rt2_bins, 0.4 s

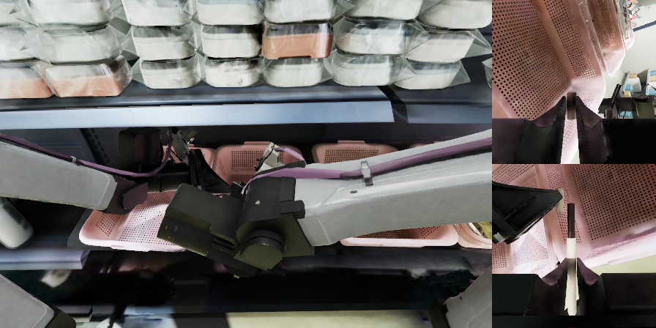R 191 34 144, 83 5 -56, -26 -85 -46, 10. L 295 50 124, 40 -86 -31, -40 -47 79, 11. Camera -94 5 532, 76 0 -65, -1 -100 -1

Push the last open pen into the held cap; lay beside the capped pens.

0 131 136 121 122 130 122 255 125 123 125 129 131 125 255
